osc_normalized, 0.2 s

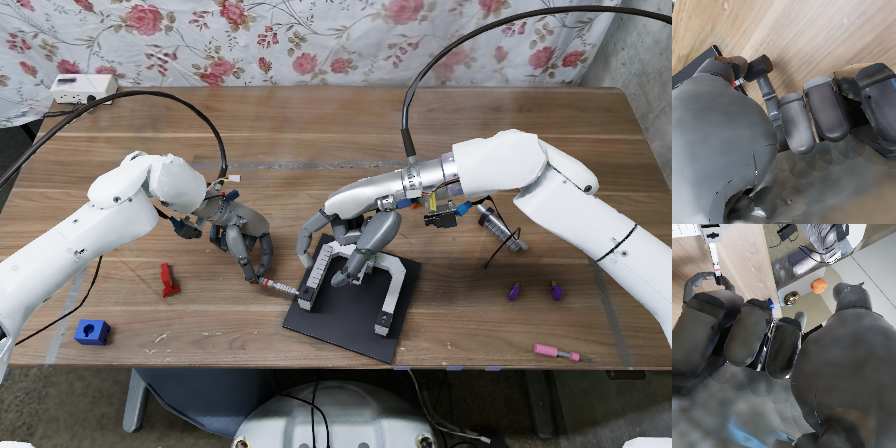R 346 12 271, -62 38 -69, -66 -73 19, 39, tips -54 -129 240, -52 -178 240, -18 -133 139, 0 -134 138, 15 -145 126. L 440 141 61, -68 -3 -74, 73 -13 -67, 13, tips -57 152 215, -59 175 217, -27 150 121, -12 153 121, 8 162 108. Camera 32 1 866, 55 -1 -84, -1 -100 0

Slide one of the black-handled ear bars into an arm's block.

[0.000, 0.000, 0.000, 0.000, 0.000, 0.000, 0.12, 0.000, 0.000, 0.000, 0.000, 0.000, 0.000, 0.000, 0.000, 0.000, 0.000, 0.000, 0.000, 0.000, 0.000, 0.000, -0.009, -0.024, 0.004, 0.000, 0.000, 0.000, 1.00, 0.000, 0.000, 0.000, 0.000, 0.000, 0.000, 0.000, 0.000, 0.000, 0.000, 0.000, 0.000, 0.000, 0.000, 0.000]
